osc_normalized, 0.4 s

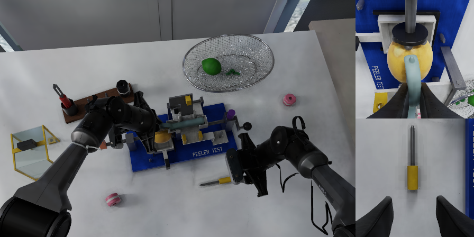R 274 -172 80, -4 34 -94, 99 14 1, 44. L 404 41 129, 17 -44 -88, 98 17 10, 12. Camera 84 9 893, 41 -3 -91, -7 -100 0

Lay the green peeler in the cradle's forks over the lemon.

[0.000, 0.000, 0.000, 0.000, 0.000, 0.000, 0.12, 0.003, -0.014, -0.003, 0.000, 0.000, 0.000, 1.00]
